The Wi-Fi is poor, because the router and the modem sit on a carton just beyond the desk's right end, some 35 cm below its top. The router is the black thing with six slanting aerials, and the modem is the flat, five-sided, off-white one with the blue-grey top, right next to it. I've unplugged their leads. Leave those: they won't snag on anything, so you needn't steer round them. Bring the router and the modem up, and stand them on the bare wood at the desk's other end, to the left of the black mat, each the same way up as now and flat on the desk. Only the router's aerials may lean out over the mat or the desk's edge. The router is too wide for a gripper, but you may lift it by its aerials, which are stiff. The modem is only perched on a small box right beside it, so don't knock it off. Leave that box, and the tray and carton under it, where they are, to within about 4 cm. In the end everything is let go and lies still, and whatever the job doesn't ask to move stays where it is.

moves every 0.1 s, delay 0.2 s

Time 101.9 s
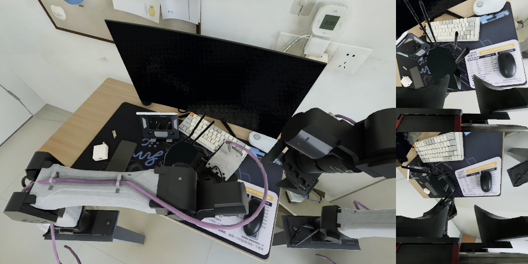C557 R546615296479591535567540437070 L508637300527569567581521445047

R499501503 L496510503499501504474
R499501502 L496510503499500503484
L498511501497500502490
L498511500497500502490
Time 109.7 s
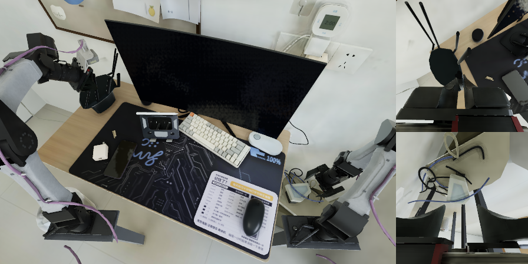C557 R644745324502600501535500406087 L397635395543570557565519426011

R502510506 L500497499504504500490
R503508506 L500499498503504500490
R504509507 L500502498502503500490
R504510507 L499505497502503500490
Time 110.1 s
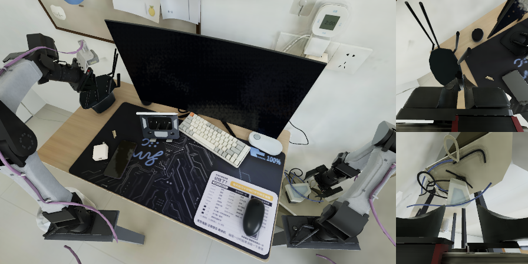C557 R645748324502600501535500406087 L397635395543570557565519426011

R503510507 L499507497501503500490
R501507506 L499507497
R501504506 L499506497
R501503505 L499506497
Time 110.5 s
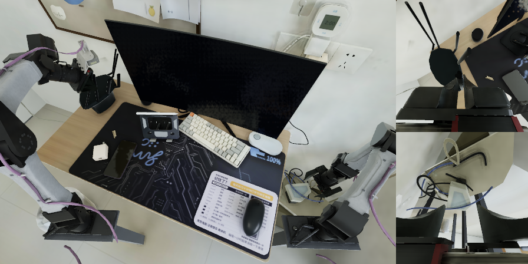C557 R646750325502600501534500406087 L397635395543570557564520426011

R501502506 L499506498
R501502505 L499506498
R500502505 L499506498
R501502505 L499506498
R500502505 L499506498
R500502505 L499506498
R500502505 L499505499
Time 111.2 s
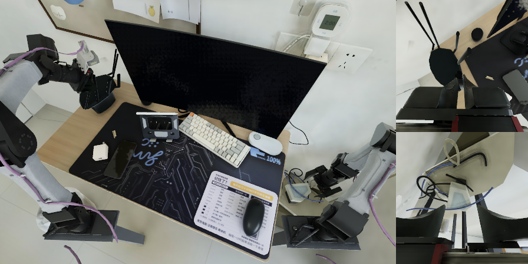C557 R646750325502600501534500406087 L397636394544570556563521426011

R500502505 L499505499
R500502505 L499504499
R500502504 L499504499
R500501503 L499504500
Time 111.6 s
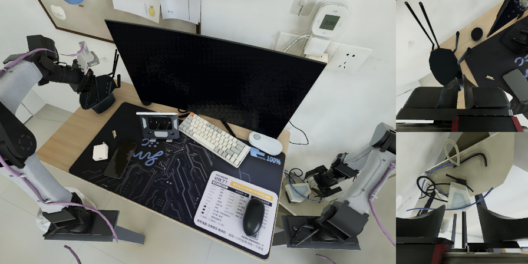C557 R646751325502600501534500406087 L397636394544570556563521425011

R499500502 L499504500
R499500502 L499504500
R499500502 L499504500
R499500502 L499504500
L499504500
L499504500
